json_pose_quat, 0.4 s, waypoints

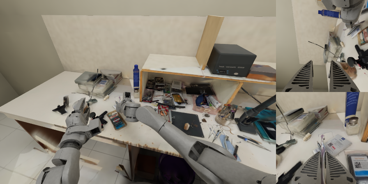R 665 153 64, 75 31 -58, 18 -95 -27, 14. L 487 302 233, 98 19 -9, -7 -12 -99, 58. Base. Camera 52 25 633, 81 0 -59, 0 -100 0
{"right": {"position": [0.665, 0.153, 0.064], "rotation": [0.162, -0.889, -0.026, -0.427], "gripper": 0.014}, "left": {"position": [0.487, 0.302, 0.233], "rotation": [0.499, -0.594, 0.439, -0.454], "gripper": 0.058}, "base": [0.000, 0.000, 0.000]}

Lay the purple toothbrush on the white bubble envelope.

{"right": {"position": [0.706, 0.129, 0.045], "rotation": [0.072, -0.885, -0.062, -0.456], "gripper": 0.000}, "left": {"gripper": 0.059}}
